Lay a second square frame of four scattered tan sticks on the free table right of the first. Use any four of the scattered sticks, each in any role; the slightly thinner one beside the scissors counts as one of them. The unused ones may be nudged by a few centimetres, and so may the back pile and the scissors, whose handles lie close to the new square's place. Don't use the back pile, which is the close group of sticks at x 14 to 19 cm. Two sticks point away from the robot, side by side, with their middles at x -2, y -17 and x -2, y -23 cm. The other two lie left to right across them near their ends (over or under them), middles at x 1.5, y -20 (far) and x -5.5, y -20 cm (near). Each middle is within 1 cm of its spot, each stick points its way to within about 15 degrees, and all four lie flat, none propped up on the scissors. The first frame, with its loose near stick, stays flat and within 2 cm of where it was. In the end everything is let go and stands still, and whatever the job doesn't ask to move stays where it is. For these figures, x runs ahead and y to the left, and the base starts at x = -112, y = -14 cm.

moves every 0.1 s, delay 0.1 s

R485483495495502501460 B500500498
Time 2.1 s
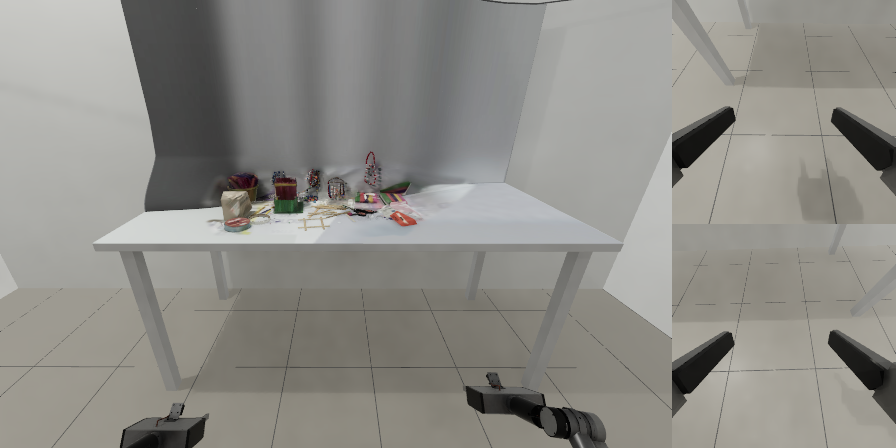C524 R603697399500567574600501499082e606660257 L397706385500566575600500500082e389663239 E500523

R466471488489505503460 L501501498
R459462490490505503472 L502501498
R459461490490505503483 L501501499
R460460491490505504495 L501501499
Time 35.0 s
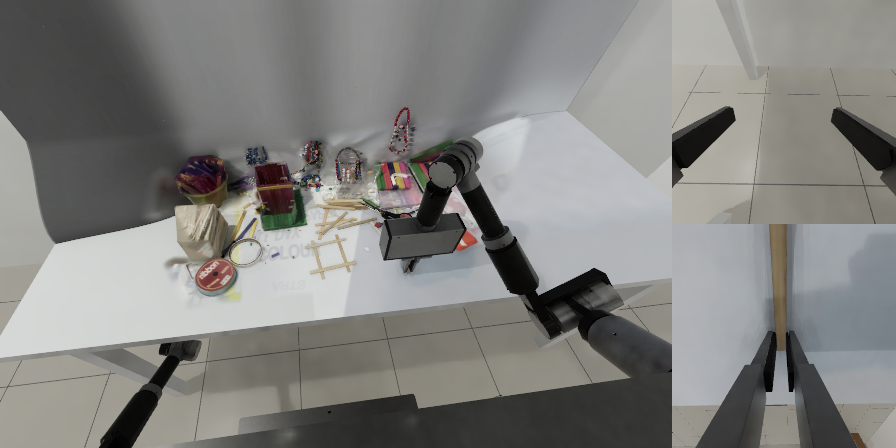C550 R541652339499600500599501513007e598633302 L379750368492566575599499512082e402651239 E493550

hold
R500500500500499500514
R500500500500500499514
hold
hold
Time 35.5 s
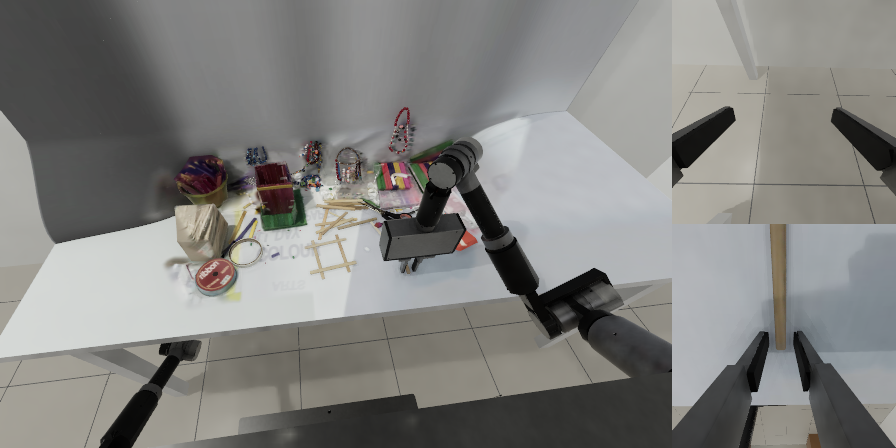C550 R541652339500600500599500513021e598633302 L379750368492566575599499512082e402651239 E493550

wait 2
R499494501
R499488502500499500500
R494482513500493501500
R489477523500488500500
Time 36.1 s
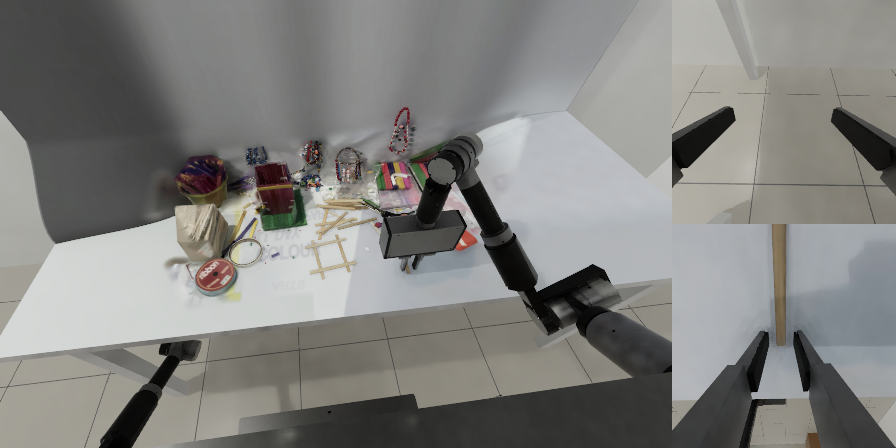C550 R540648341500600500598500518021e597630305 L379750368492566575599499512082e402651239 E493550

R490484521501492500500
R492494515501495500500
R494497512500495500500
R494497512500495500500
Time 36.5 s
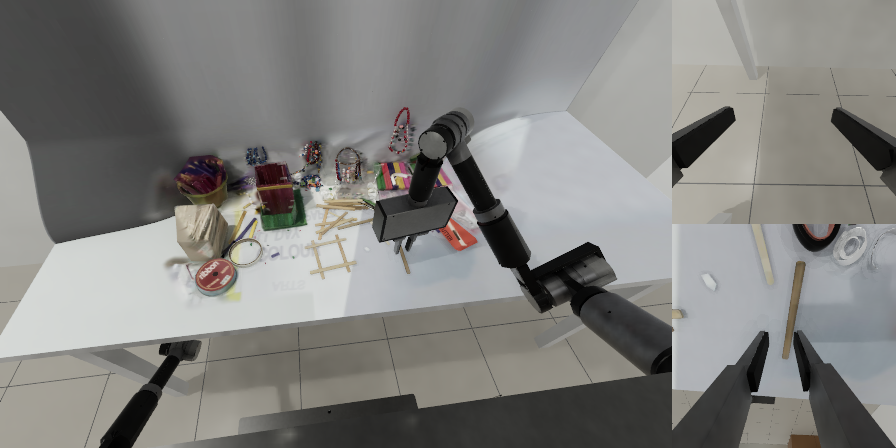C550 R536643349499600501596500528021e594625312 L379750368492566575599499512082e402651239 E493550

R494497512500496500500
R494497512500496500500
R494497512500495500500e490495504
R495497511500496499500e490496503
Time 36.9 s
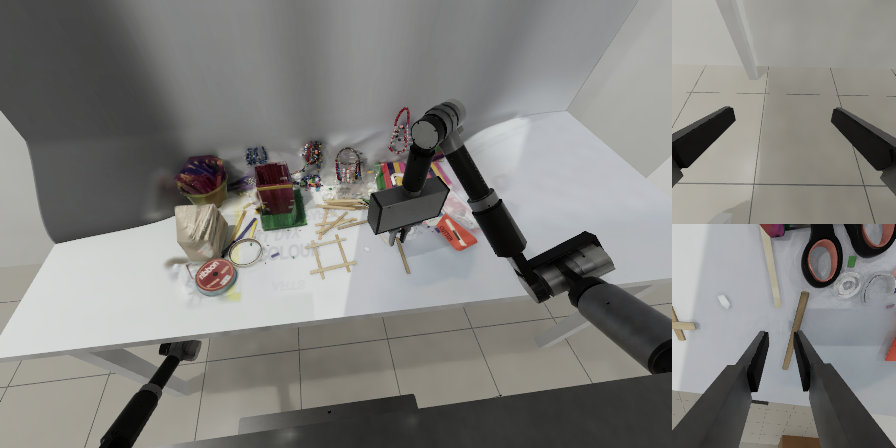C550 R534643354500600501593500536021e592622315 L379750368492566575599499512082e402651239 E493550

R494498510500496500500
R495500510500496500500
R496501509500497500500
R496500508500497500500
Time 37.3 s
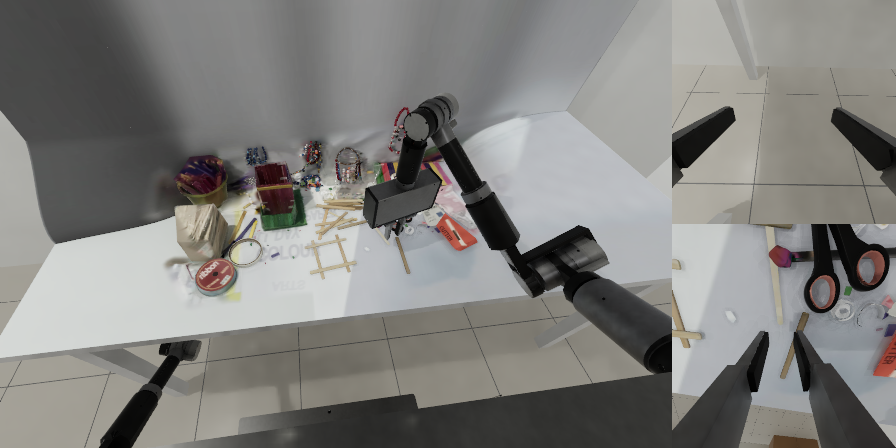C550 R532642359499600501591500541021e590620316 L379750368492566575599499512082e402651239 E493550

R497500507500497500500e491499500
R497500506e490500498
R496500505500498500500
R497500505
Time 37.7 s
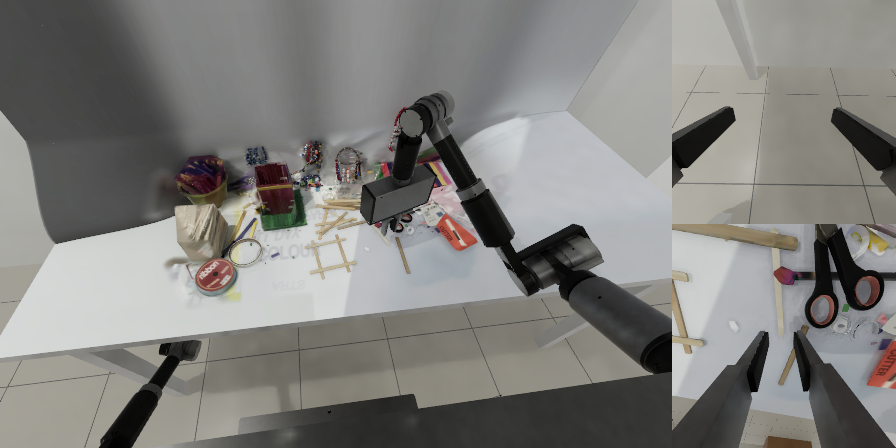C550 R530643361499600500590500544021e588619317 L379750368492566575599499512082e402651239 E493550

R498500505500498500500
R498500504
R499500503e492501498
R499501503500499500500e492503496
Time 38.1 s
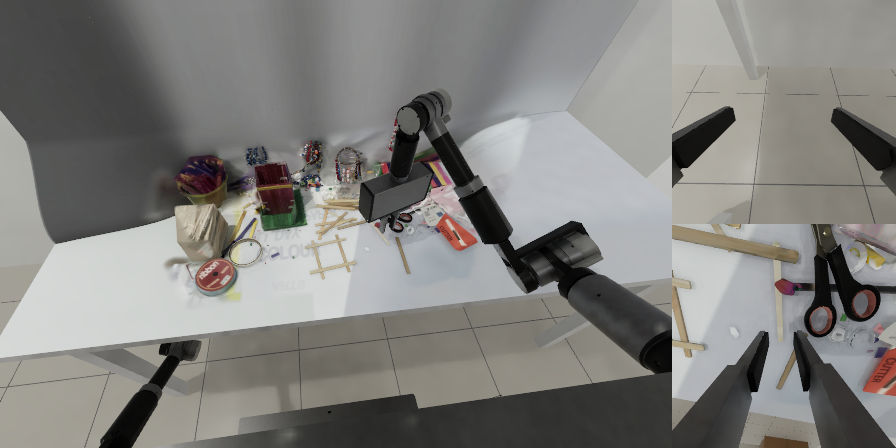C550 R529643363500600501589500546021e587618317 L379750368492566575599499512082e402651239 E493550

R497502502500498500500
R498502502
R498502503500499500500
R498502503500498500500
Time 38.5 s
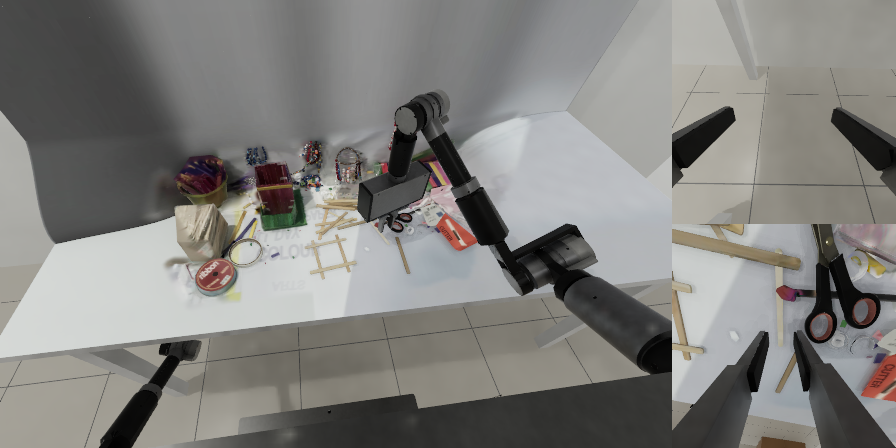C550 R529644364499600501588500548021e585619317 L379750368492566575599499512082e402651239 E493550

R499501502
R500502501e493503496
R500503501e492504495
R499503499
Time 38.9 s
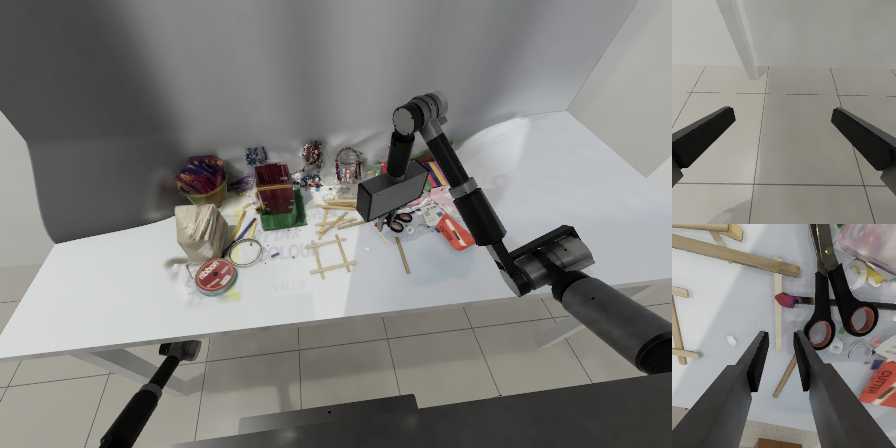C550 R528645365500600501587500549021e584619316 L379750368492566575599499512082e402651239 E493550

R500503499
R500503500
hold
hold
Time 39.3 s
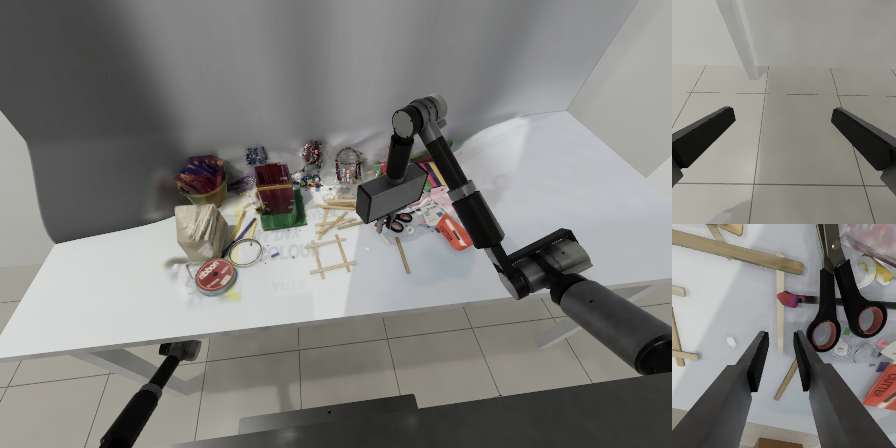C550 R528646365499600501587500549021e583620315 L379750368492566575599499512082e402651239 E493550

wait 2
R500506499
R500512498500501500500
R500508498
R500507499
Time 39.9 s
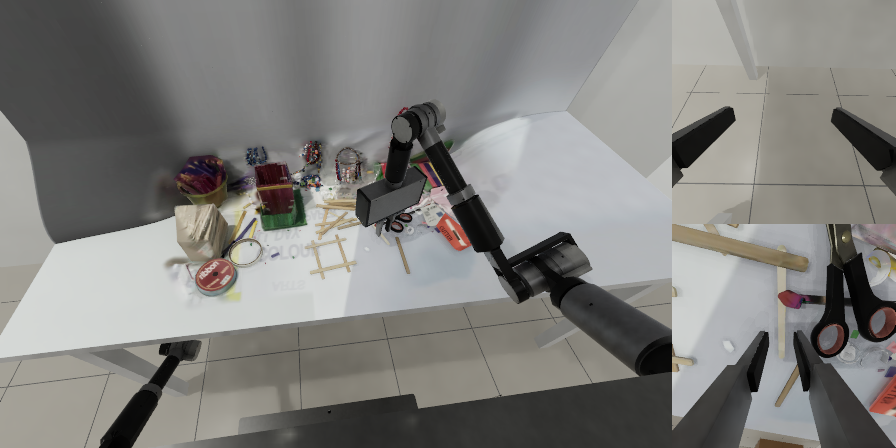C550 R528648364499600501587500549021e583622314 L379750368492566575599499512082e402651239 E493550

R500509500
R500508500
R501506500e495504495
R501504500e495504495
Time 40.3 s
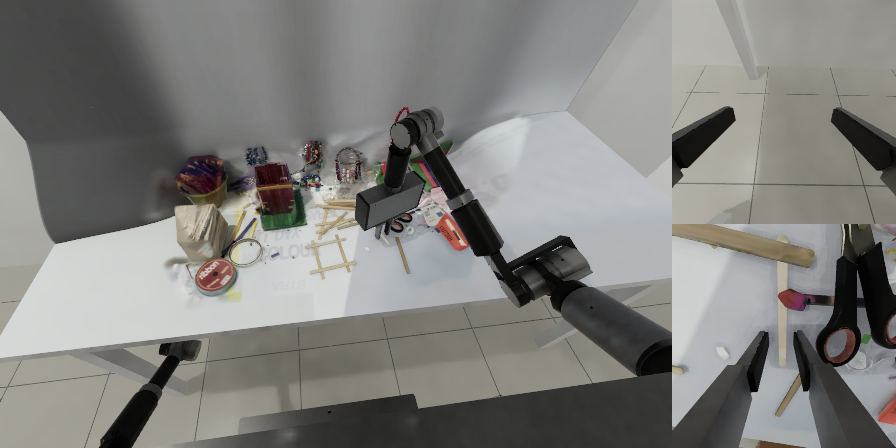C550 R528652365500600501587499549021e583623312 L379750368492566575599499512082e402651239 E493550

R499502499
R499501499500500500479
R499500500500500500479
R500500500500500500495
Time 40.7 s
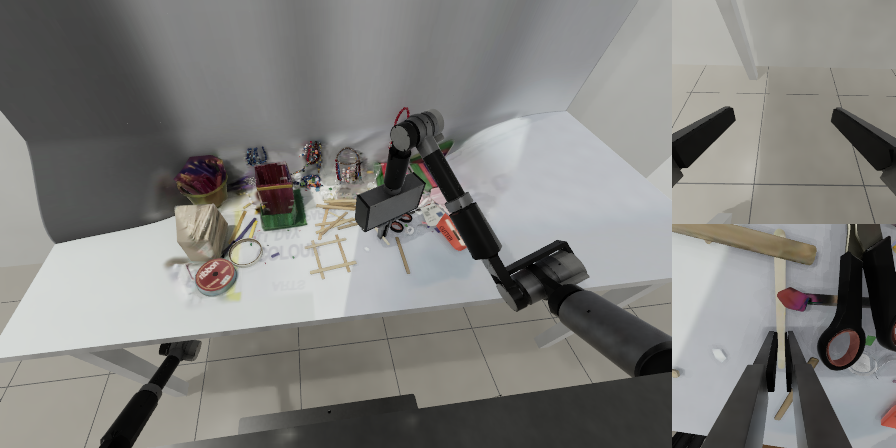C550 R528652364499600501587500549005e583624311 L379750368492566575599499512082e402651239 E493550

R500500500500500500495
R500500500500500500495
R500499496
R499499492
R499499491
R499499492
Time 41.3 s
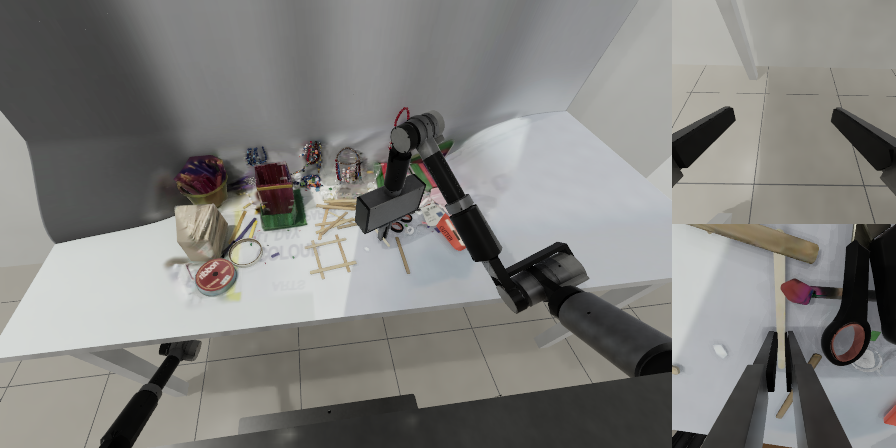C550 R528652362499600501588500548005e583625310 L379750368492566575599499512082e402651239 E493550

R499499492
R499499492
R499499495
R499496498
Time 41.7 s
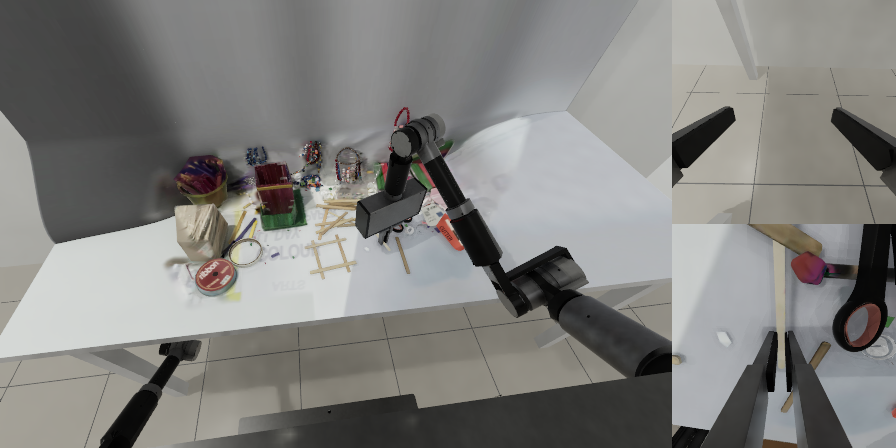C550 R528652360499600501588500548005e583626310 L379750368492566575599499512082e402651239 E493550

R500493499
R500485500
R500477500
R499485501e491494503
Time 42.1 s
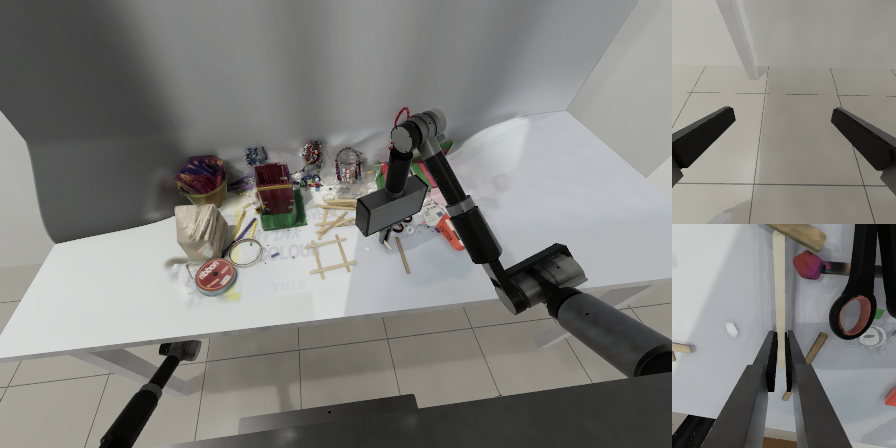C550 R528648359500600500587500548005e582625310 L379750368492566575599499512082e402651239 E493550

R499496501e494499499
hold
hold
hold
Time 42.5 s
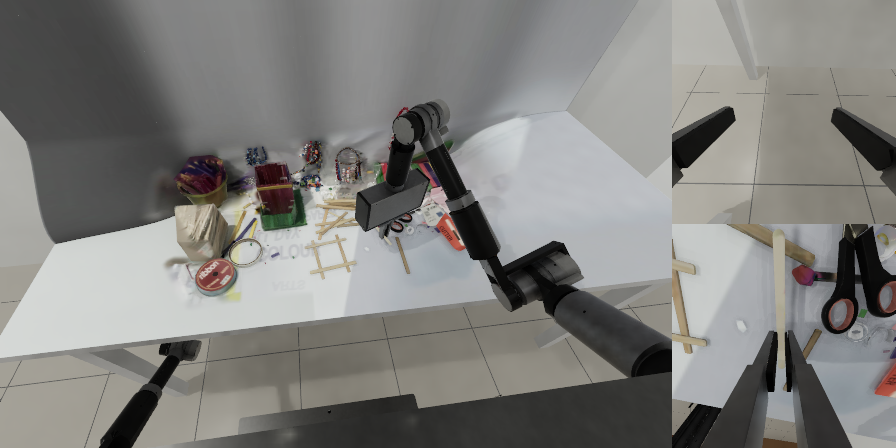C550 R527645359499600501587500548005e580624311 L379750368492566575599499512082e402651239 E493550

R499498495500504500495
R498496489500508500495
R497496487500508500495
R497496487499507500495
R497499488500507500495
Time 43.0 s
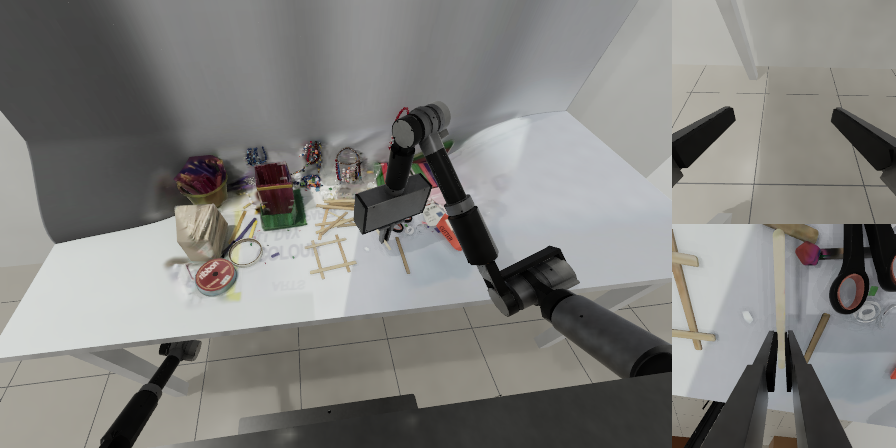C550 R527644355500600500592500539005e578625309 L379750368492566575599499512082e402651239 E493550

R497502489500507500495
R497503488500506500495
R497503490500505500495
R498503491500505500495
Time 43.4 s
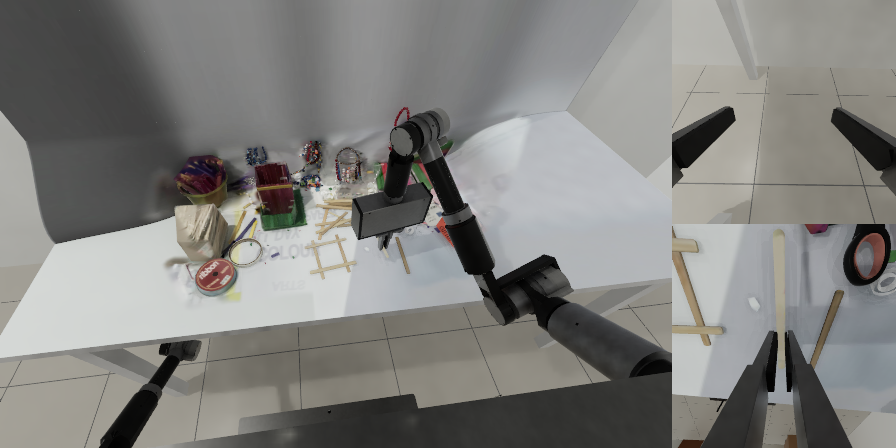C550 R526644350500600501596500529005e576628306 L378750368492566575599499512082e402651239 E493550

R499502495500503500495
R499503496500502500495
R499505496500504500495
R499505496500504500495
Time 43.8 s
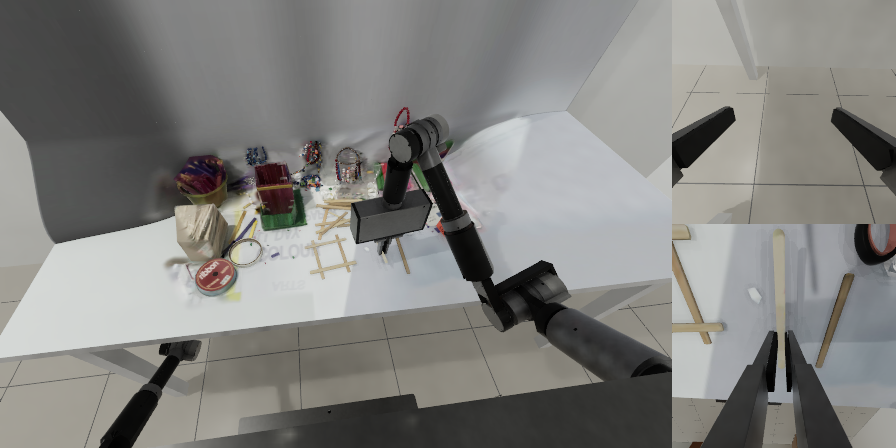C550 R525646347501600500597499523005e575630303 L378750368492566575599499512082e402651239 E493550

R499505496500503500495
R499505497500503501495
R499504497500503500495
R500503497500503500495
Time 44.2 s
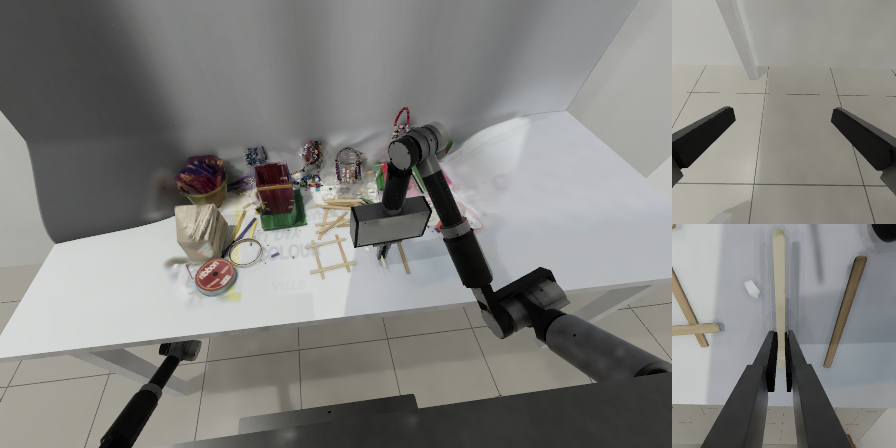C550 R525648346500600500598500518005e575631301 L378750368492566575599499512082e402651239 E493550

R499503497
R499502498
R500502500500501500495
R500503500500502500495
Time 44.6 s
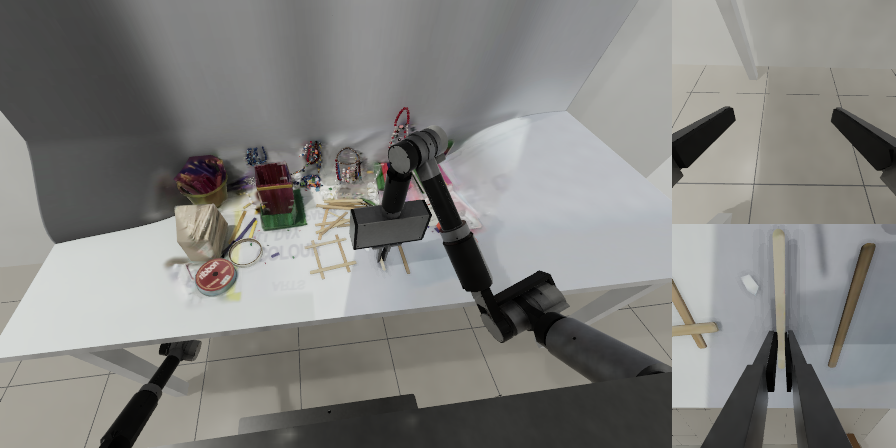C550 R525649345500600500599500516005e575632300 L378750368492566575599499512082e402651239 E493550

R500504499
R500504499500501500495
R500503499
R500503499500501500495
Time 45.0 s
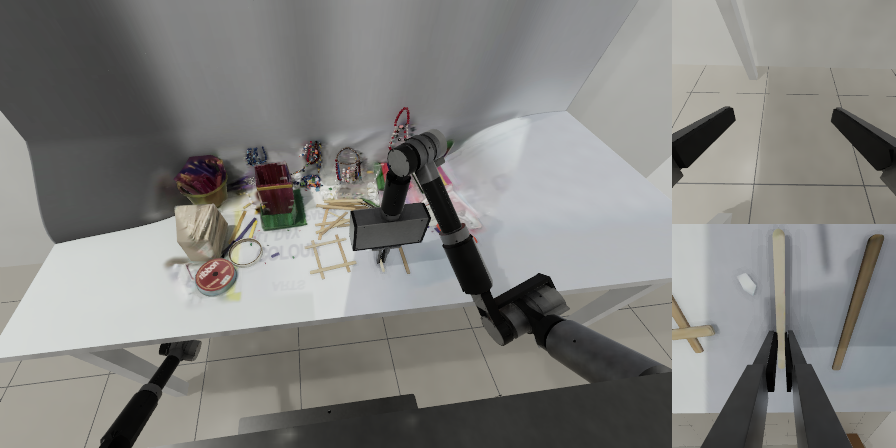C550 R525651345500600500599500514005e575633299 L378750368492566575599499512082e402651239 E493550

R500503500
R500503500
R500503500
R500502500
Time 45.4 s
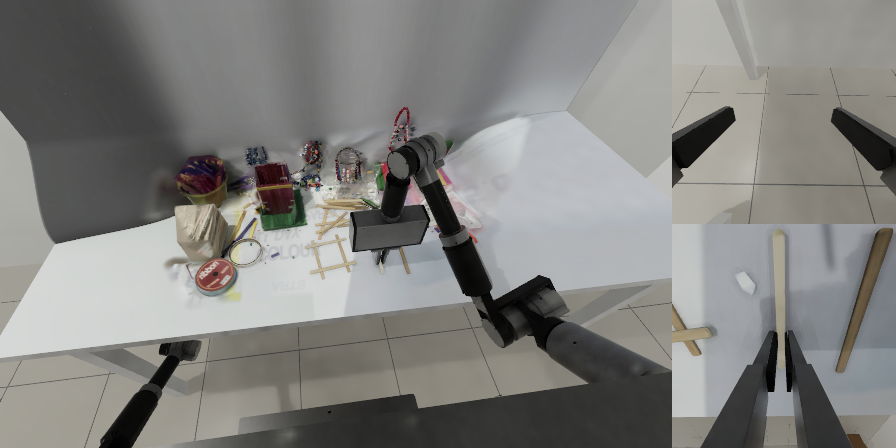C550 R524652345499600501599501514005e575633298 L378750368492566575599499512082e402651239 E493550

hold
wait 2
R500500500500500500516
R500500500500500500516
R500500500500500500505
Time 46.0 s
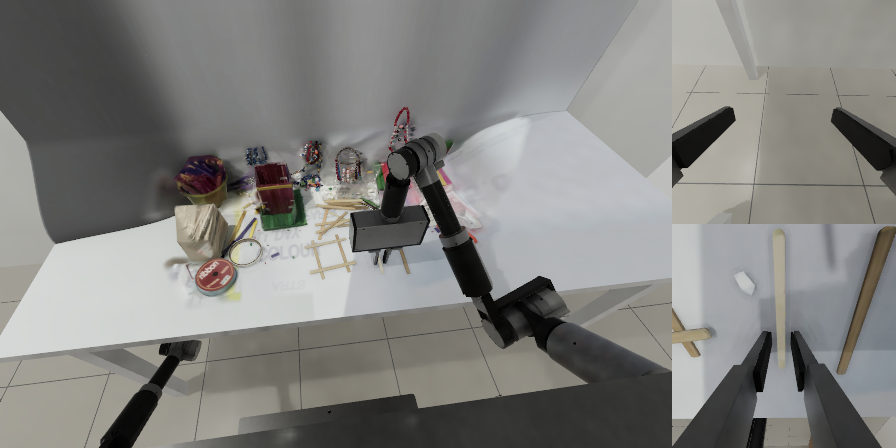C550 R524652345499600501599501514021e575633298 L378750368492566575599499512082e402651239 E493550

hold
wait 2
R500494501
R499488503
R497487506500509500500
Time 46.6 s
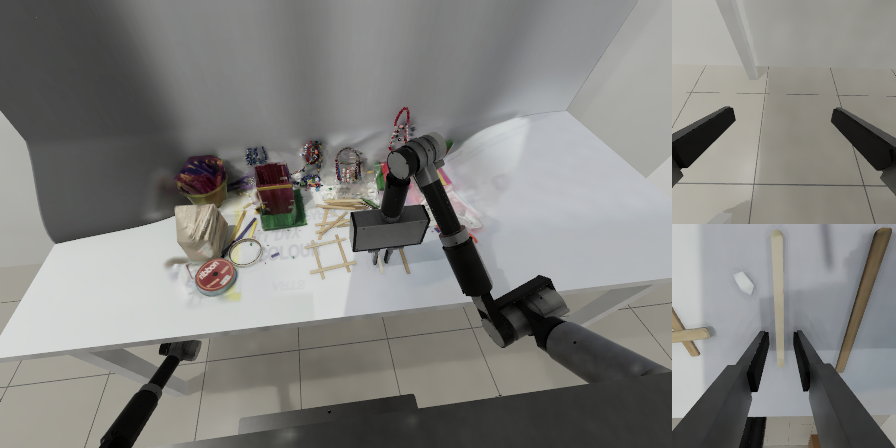C550 R525651345500600501599500514021e574633299 L378750368492566575599499512082e402651239 E493550

R497487509500517500500
R496489511500517500500
R495491512500517500500
R495492512500517500500
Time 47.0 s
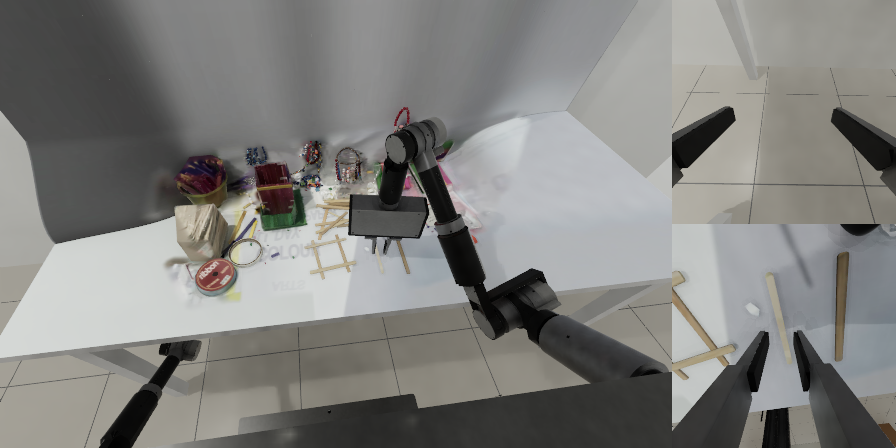C550 R523646350500600501599500487021e569629301 L378750368492566575599499512082e402651239 E493550

R495493512500516501500
R496496508500510501500
R496497509500510500500
R496497512500514500500e496492507
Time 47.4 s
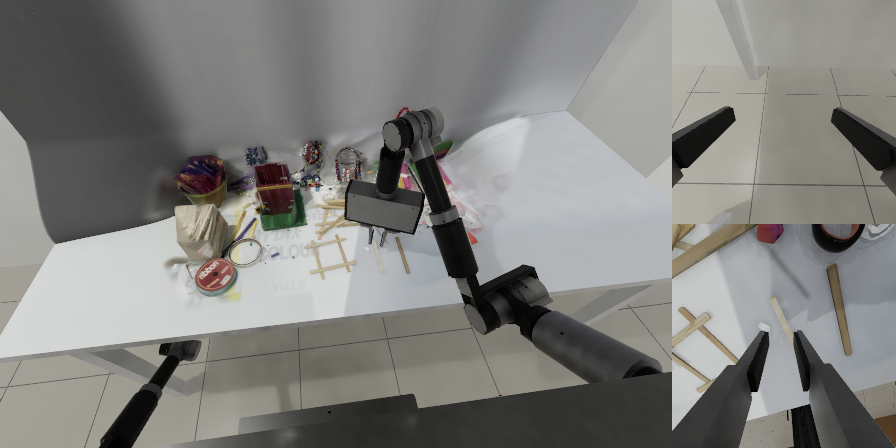C550 R522644354500600501594500467021e566627303 L378750368492566575599499512082e402651239 E493550

R497497508500510500500e500494507
R497497509500511500500
R496497512500515500500
R496498509500510500500
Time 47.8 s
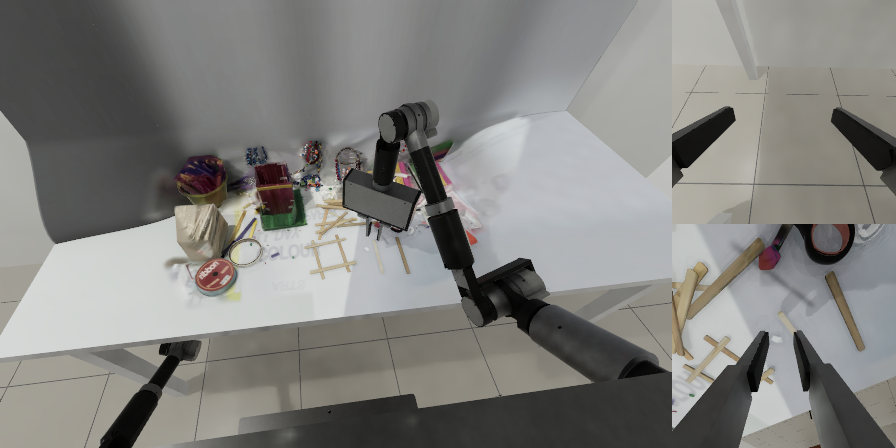C550 R520643359500600501585500448021e563624305 L378750368492566575599499512082e402651239 E493550

R496498509500510500500
R496498511500515500500
R497499508500511500500e500494506
R496499509500510500500e501494507
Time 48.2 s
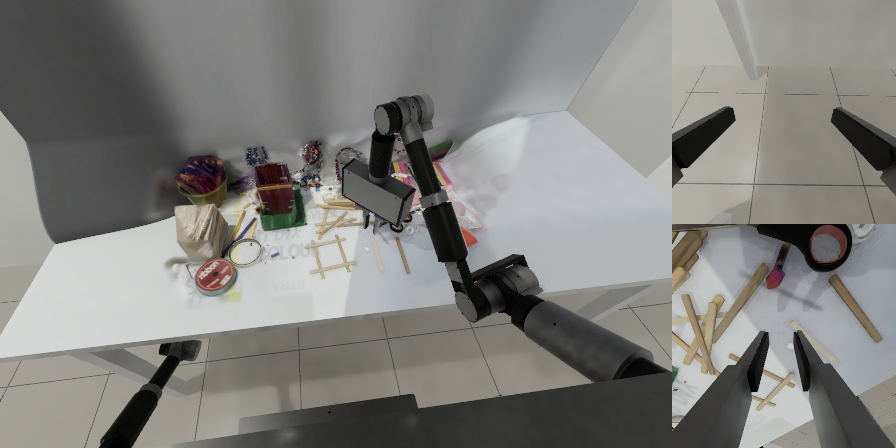C550 R519642363500600501575501434021e560621306 L378750368492566575599499512082e402651239 E493550

R497499512500513500500
R497499509500510500500
R497500508500510500500
R497500509500511500500
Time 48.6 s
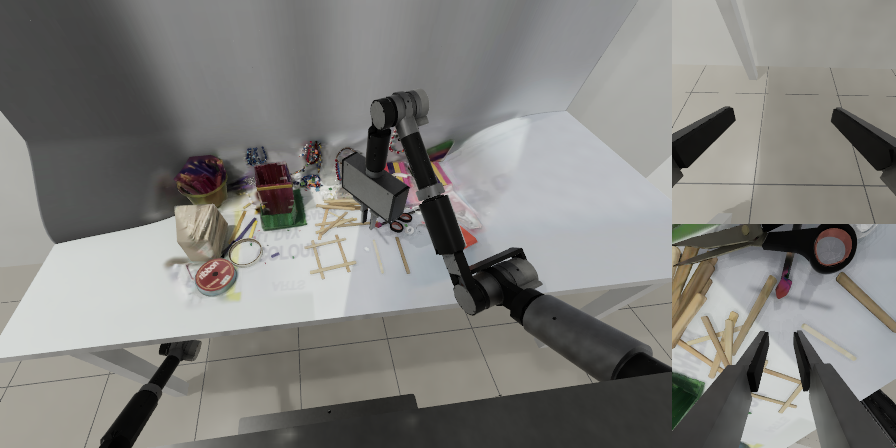C550 R518642367500600501562501422021e560619308 L378750368492566575599499512082e402651239 E493550

R497500508500510500500
R497499506500507500500e503495506
R498500505500506500500e504496506
R500501507500507500500
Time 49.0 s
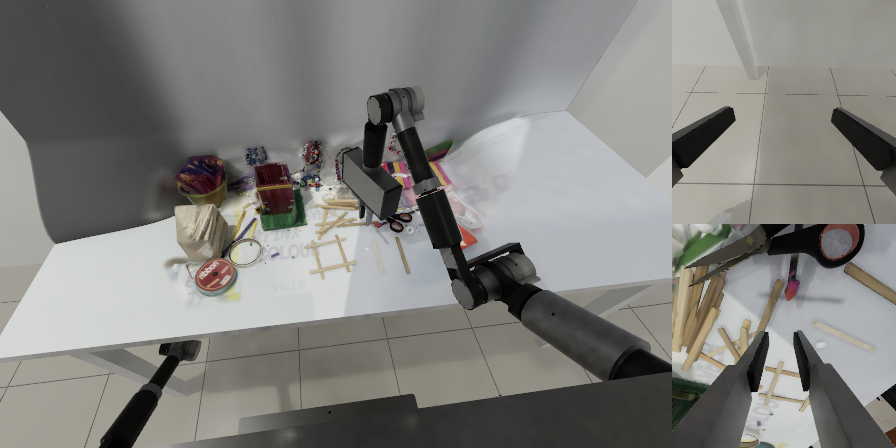C550 R516642370500600501553501415021e558617309 L378750368492566575599499512082e402651239 E493550

R498500506500507500500
R498500505500506500500
R498500504500506501500
R499500504500504500500
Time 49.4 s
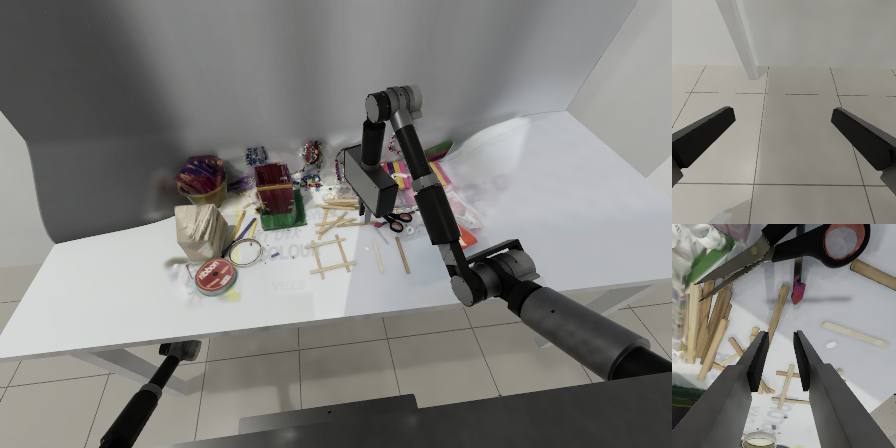C550 R516643373500600501543501410021e558615310 L378750368492566575599499512082e402651239 E493550

R499501503500503500500e504497505
R498501503500505500500e505498505
R500502504500505500500
R499501503500504500500
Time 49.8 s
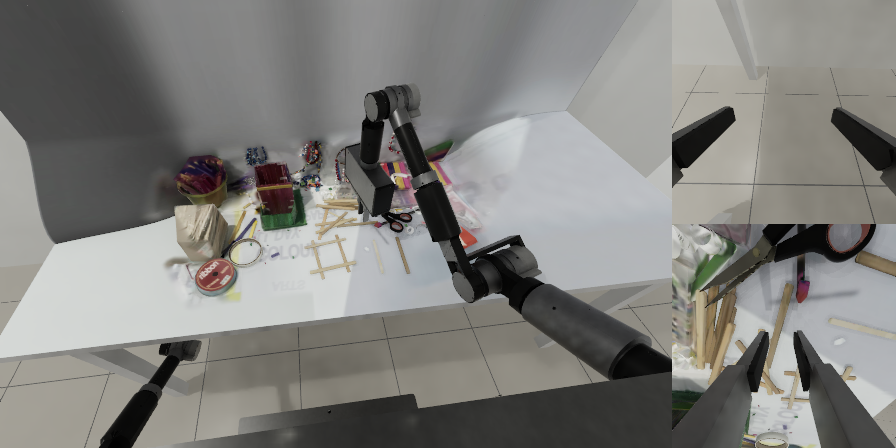C550 R515643374500600501537501407021e559615311 L378750368492566575599499512082e402651239 E493550

R499501503500504500500
R499502504500505500500
R499501502500503500500
R500501500
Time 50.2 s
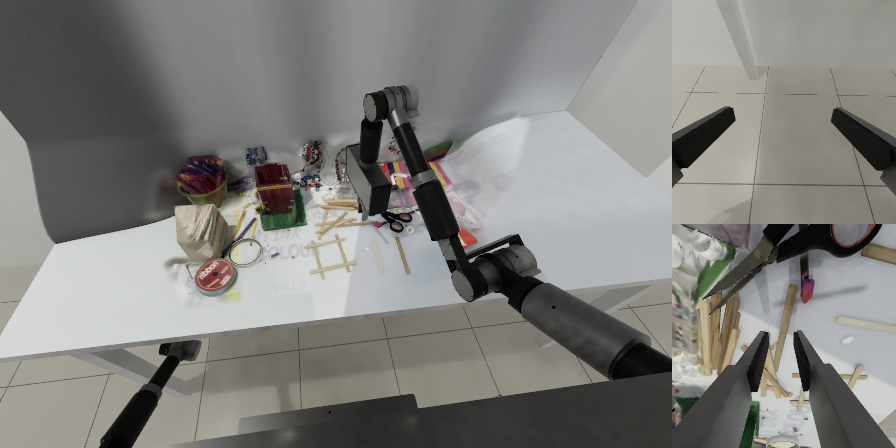C550 R515644375500600501531501405021e558614312 L378750368492566575599499512082e402651239 E493550

R500503500
R500503500
R500503500e506500503
R500503500e507500504
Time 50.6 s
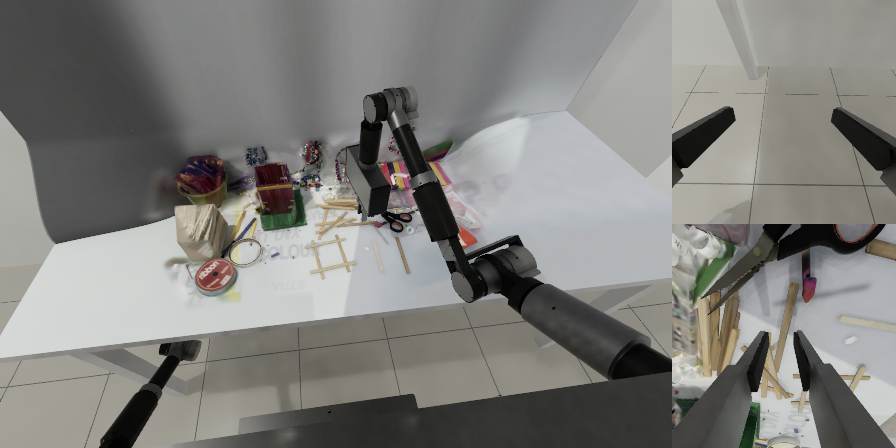C550 R515645375499600501531501405021e559615311 L378750368492566575599499512082e402651239 E493550

hold
hold
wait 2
R503502499500506500500
R506505498500512500500
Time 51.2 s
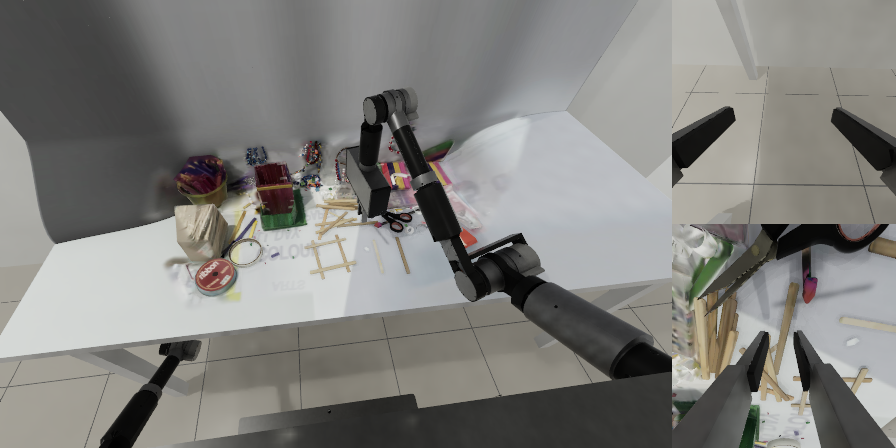C550 R515646375500600501527501404021e560615312 L378750368492566575599499512082e402651239 E493550

R505507498500512500500
R503508499500512500500
R501509499500507500500
R500510499
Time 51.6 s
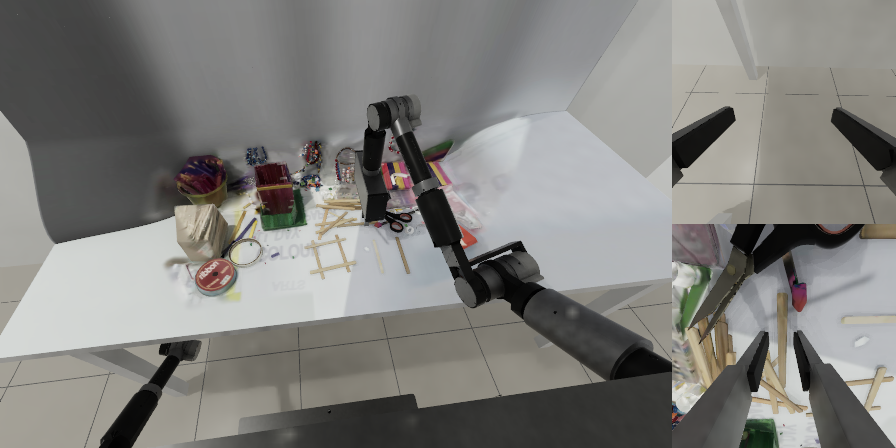C550 R517650375500600501511501401021e560617310 L378750368492566575599499512082e402651239 E493550

R500508499
R500506500e506501502
R500504500e507500504
R501502500
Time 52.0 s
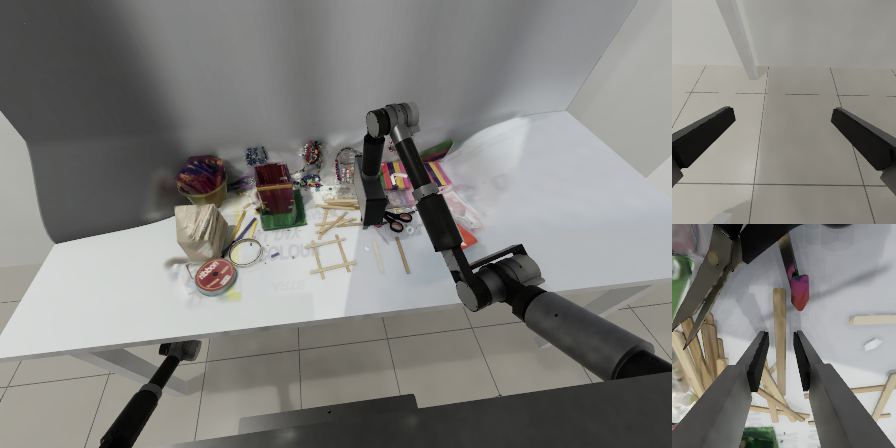C550 R517652374500600501511501401021e561619309 L378750368492566575599499512082e402651239 E493550

R500501500500500500479
R500500500500500500479
R500500500500500500493
R500500500500500500493
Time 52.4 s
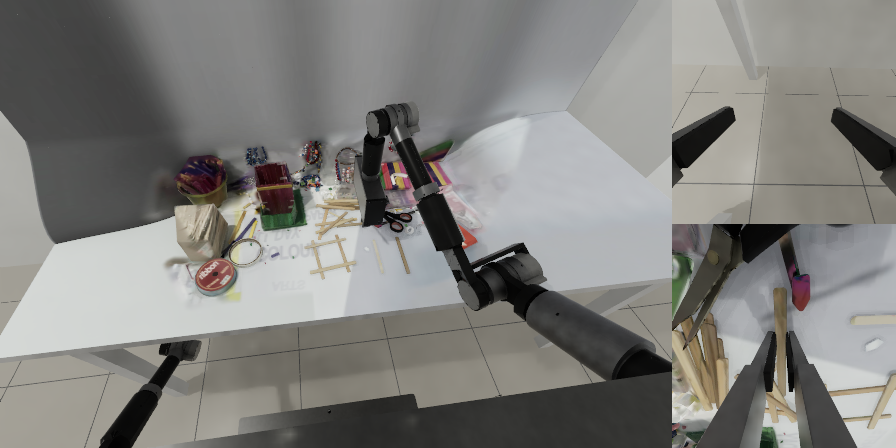C550 R517652375499600501512501401007e562619310 L378750368492566575599499512082e402651239 E493550

R500500500500500500493
R500499500500495500493
R500499500500490500493
R501498501500491500493
R501498500500493500493
R500495500500496500493
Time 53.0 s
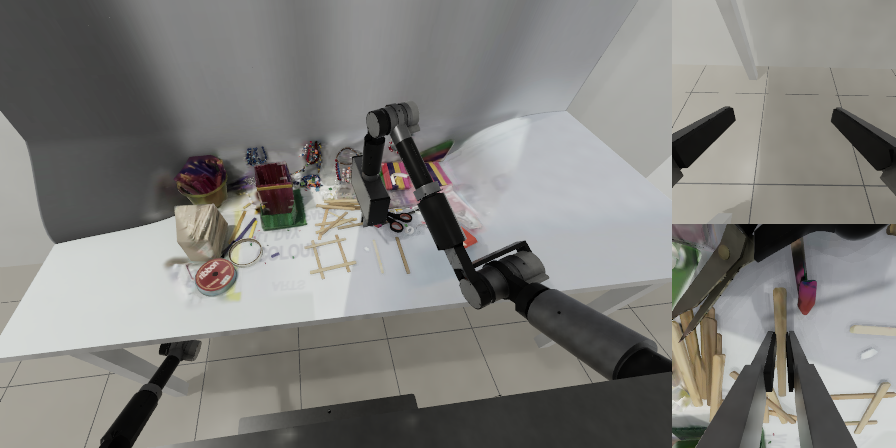C550 R517652375500600501524501403007e563618311 L378750368492566575599499512082e402651239 E493550

R500491500
R500484501
R500477501
R499485501
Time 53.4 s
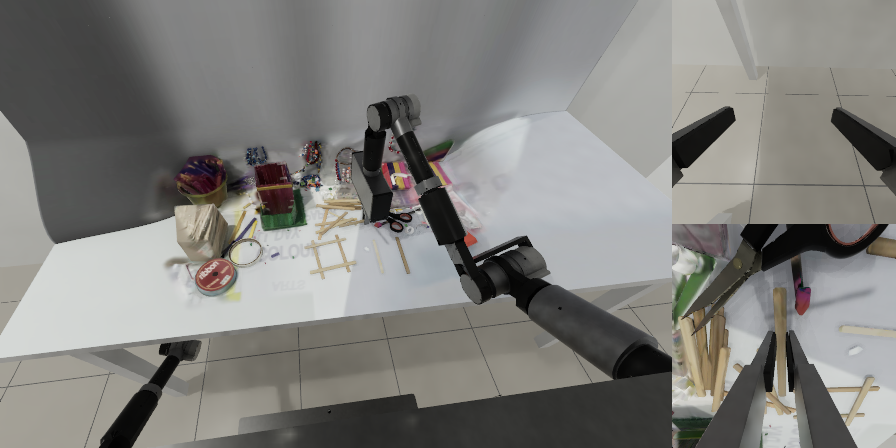C550 R518646375500600500525500403007e563616312 L378750368492566575599499512082e402651239 E493550

R499496500
hold
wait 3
R504499496500501500493
R509498493
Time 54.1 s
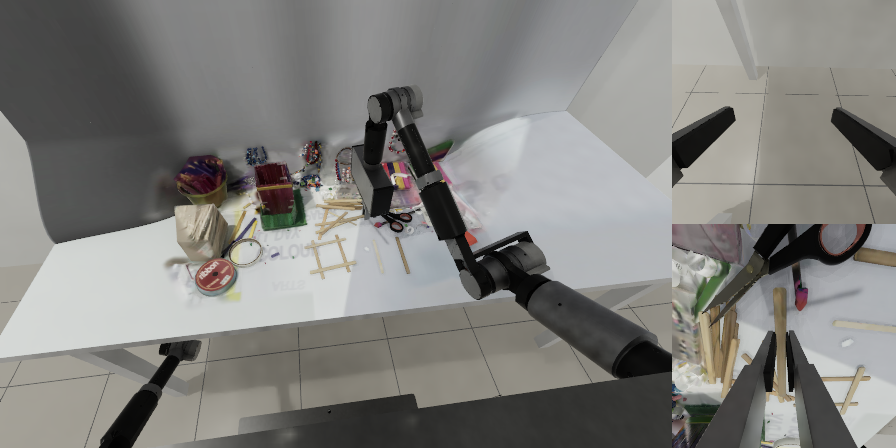C550 R518645374500600501525501403007e563616313 L378750368492566575599499512082e402651239 E493550

R511498492500502500493
R511498491
R510498491500502500493
R510498492
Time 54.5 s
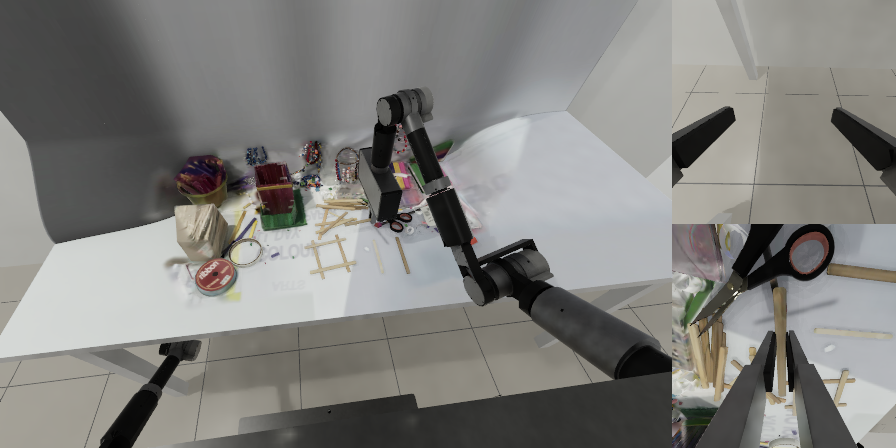C550 R522644370500600501522501403007e565619311 L378750368492566575599499512082e402651239 E493550

R509498493500502500493
R509500493
R510502492500502500493
R510503491
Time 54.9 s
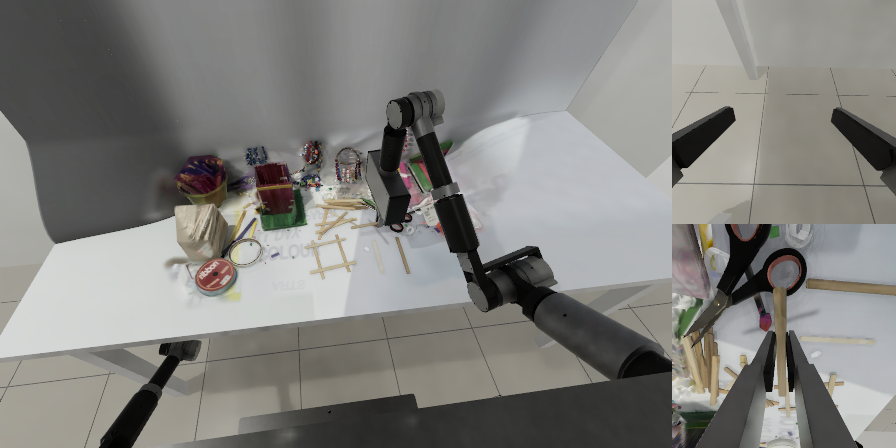C550 R526643367500600501520501402007e568622309 L378750368492566575599499512082e402651239 E493550

R510502492500502500493
R510502493
R509502493500502500493
R508502493
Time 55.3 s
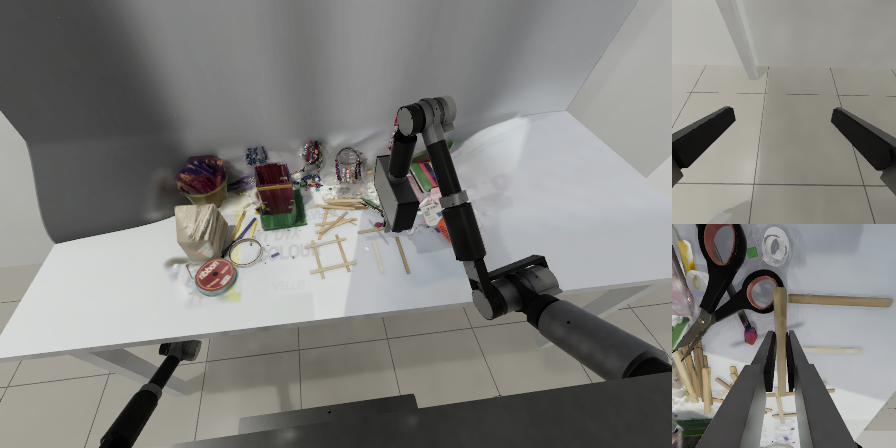C550 R531644363500600501517501401007e570625307 L378750368492566575599499512082e402651239 E493550

R505502495
R504503497500501500493
R504505497
R504505496500501500493
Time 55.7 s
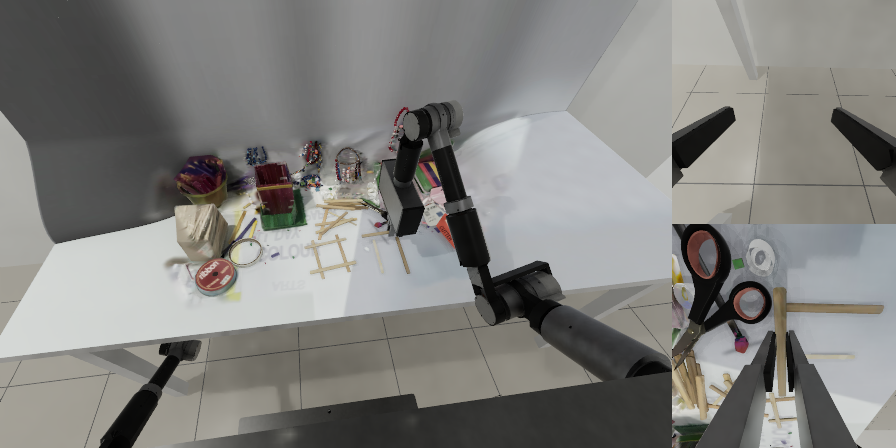C550 R533646361500600501516501401007e572627305 L378750368492566575599499512082e402651239 E493550

R504504497
R503504498
R503504497500501500493
R503503497
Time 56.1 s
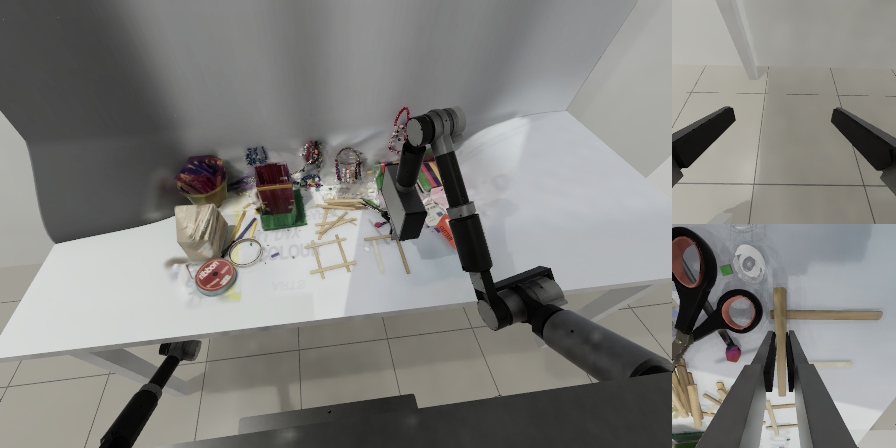C550 R534648360500600501515501401007e573628304 L378750368492566575599499512082e402651239 E493550

R503503498
R502502499
R501502499500501500493
R500503500
